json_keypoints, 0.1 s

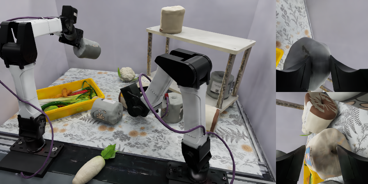R 327 -57 92, 95 -17 -25, -29 -29 -91, 74. L 514 338 290, 77 40 -49, 58 -15 80, 38. Camera -446 -198 597, 84 18 -52, 21 -98 0
{"right": {"points": [213.1, -35.9, 121.9, 341.2, -43.1, 134.3, 313.5, -70.3, 48.8]}, "left": {"points": [420.8, 289.2, 348.4, 530.3, 333.4, 312.7, 496.7, 342.0, 266.6]}}

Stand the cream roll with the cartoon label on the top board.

{"right": {"points": [226.0, -24.2, 127.8, 348.4, -34.0, 121.4, 332.8, -49.3, 72.2]}, "left": {"points": [396.1, 254.1, 370.1, 505.8, 279.9, 327.8, 496.1, 287.8, 312.2]}}
